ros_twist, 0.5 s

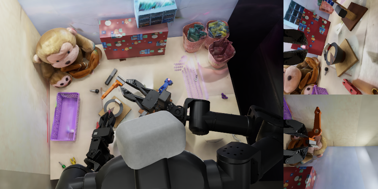R 399 66 367, 65 76 -5, 76 -65 -3, 25. L 335 155 184, 85 -17 -49, 4 96 -27, 11. Camera 6 15 1266, 35 -2 -93, -10 -99 -2

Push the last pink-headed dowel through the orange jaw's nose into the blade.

right_twist: {linear: {x: -0.001, y: 0.002, z: 0.003}, angular: {x: 0.02, y: 0.02, z: 0.00}}
right_gripper: {position: 0.000}
left_twist: {linear: {x: 0.045, y: -0.037, z: 0.101}, angular: {x: -0.12, y: -0.54, z: -0.16}}
left_gripper: {position: 0.000}
